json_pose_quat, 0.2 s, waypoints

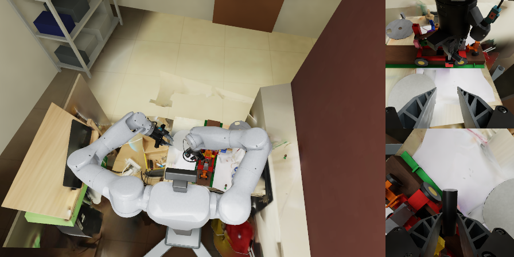R 340 -38 103, 1 -1 -100, 74 67 0, 18. L 369 109 191, -6 -71 -70, -100 9 0, 28. Camera -155 -47 1355, 48 3 -88, 10 -99 2
{"right": {"position": [0.340, -0.038, 0.103], "rotation": [0.006, 0.403, 0.915, 0.000], "gripper": 0.018}, "left": {"position": [0.369, 0.109, 0.191], "rotation": [0.282, 0.624, -0.680, 0.260], "gripper": 0.028}}

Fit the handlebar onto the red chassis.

{"right": {"position": [0.342, -0.035, 0.101], "rotation": [0.004, 0.531, 0.847, -0.002], "gripper": 0.000}, "left": {"position": [0.369, 0.108, 0.190], "rotation": [0.282, 0.624, -0.681, 0.261]}}
